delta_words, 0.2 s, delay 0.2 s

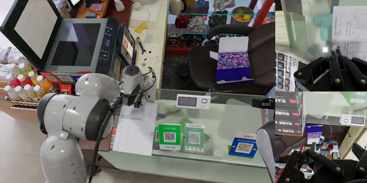R 389 719 322, 5 87 49, -100 2 7, 89. L -107 1109 530, 1 100 0, -17 0 -99, 8. Camera 1104, -9 87 48, 99 11 0

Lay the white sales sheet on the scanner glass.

L left 1 up 48 near 8 tipaway 0 close 8
